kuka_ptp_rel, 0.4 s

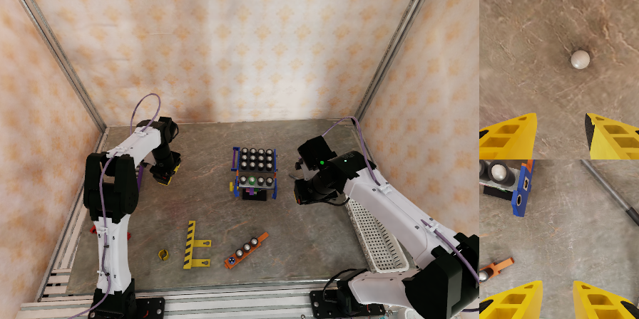R joints 23 75 67 -64 5 14, 257 -209 181, 30 4 -95, 15 -99 1, 24. L joints -6 128 105 -65 0 -77, 431 234 56, 3 0 -100, 92 -38 3, 41. Camera -119 16 833, 62 -4 -78, -5 -100 2

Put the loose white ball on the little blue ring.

R: GRIP(24.2)
L: PTP_REL {A1 2.13, A2 4.03, A3 6.72, A4 -2.67, A5 0.37, A6 -5.38}
L: GRIP(41.7)
